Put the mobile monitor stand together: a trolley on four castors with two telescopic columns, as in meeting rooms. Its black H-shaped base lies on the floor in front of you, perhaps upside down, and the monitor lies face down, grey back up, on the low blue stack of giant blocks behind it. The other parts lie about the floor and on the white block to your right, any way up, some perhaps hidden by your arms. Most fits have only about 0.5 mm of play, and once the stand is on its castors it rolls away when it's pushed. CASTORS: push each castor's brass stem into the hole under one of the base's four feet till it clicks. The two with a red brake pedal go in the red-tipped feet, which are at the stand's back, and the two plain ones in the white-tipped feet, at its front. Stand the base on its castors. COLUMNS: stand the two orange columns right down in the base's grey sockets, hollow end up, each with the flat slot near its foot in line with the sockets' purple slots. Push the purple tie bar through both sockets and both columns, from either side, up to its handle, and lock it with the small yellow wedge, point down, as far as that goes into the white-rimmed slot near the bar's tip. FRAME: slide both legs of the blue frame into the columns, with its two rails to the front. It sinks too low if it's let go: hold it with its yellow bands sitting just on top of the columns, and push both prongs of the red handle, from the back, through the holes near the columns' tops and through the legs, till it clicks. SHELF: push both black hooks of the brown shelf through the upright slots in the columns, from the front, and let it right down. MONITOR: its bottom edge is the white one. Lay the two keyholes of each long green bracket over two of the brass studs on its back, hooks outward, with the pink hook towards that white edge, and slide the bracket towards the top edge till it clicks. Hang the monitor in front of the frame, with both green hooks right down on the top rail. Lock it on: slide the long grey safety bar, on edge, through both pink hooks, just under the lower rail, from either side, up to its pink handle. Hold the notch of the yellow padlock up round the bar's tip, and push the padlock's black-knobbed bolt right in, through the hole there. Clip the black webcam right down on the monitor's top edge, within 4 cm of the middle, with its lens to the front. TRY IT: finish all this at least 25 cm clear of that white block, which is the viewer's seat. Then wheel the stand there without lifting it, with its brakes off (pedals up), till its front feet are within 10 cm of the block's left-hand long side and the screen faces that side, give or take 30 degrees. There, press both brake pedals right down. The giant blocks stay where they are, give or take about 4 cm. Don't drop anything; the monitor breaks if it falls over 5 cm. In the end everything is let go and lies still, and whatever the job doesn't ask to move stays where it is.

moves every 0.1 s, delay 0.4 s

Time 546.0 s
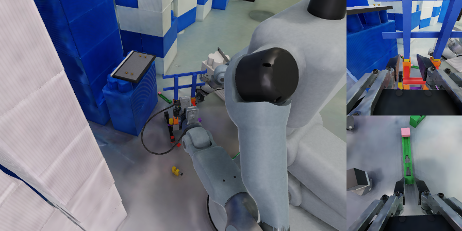C549 R527749487450586506512500599018e628618475 L505674427481526595598500520033e546632272

R502502499
R502501498
R502501498
R502502498
R502502499
R502501499
R502501498
R502502498
R502502498
R502501498
R502501498
R502502499
R502502499
R502501499
R502501498
R502501498
R502502498
R502502499
R502501499
R502501498
R503485498
R503469498
R498452500
R495446497
R494442496499501501490
R494441497e524480504
R492439497500501501490e522481503
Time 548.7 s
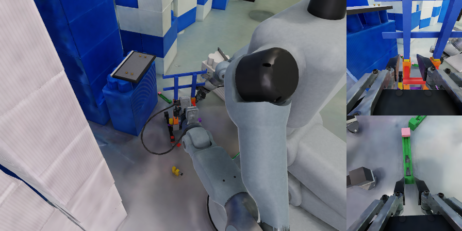C549 R529740488451587507513499599018e633613477 L505674427481526595598500520033e546632272

R491439498500502502490
R490439496
R490440497500501501490
R488440498500502501490
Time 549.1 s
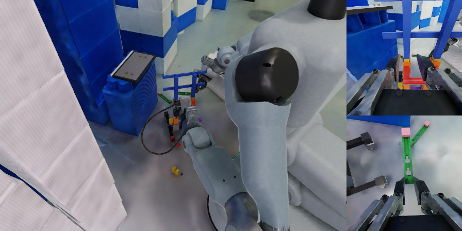C549 R528717488452587508515500599018e642604479 L505674427481526595598500520033e546632272

R486440497500502502490e501474508
R485441498500502502490e493460513
R485442499501501500490
R483444500502502500490
